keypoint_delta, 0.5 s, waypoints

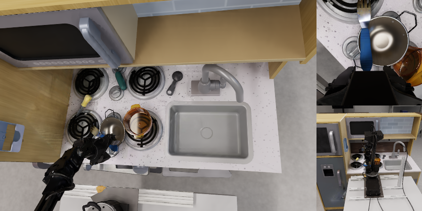R -259 625 52, 13 98 18, 58 -22 78, 45. Camera 767, -18 95 26, 98 18 0

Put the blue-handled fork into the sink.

R502526499501498504496501497
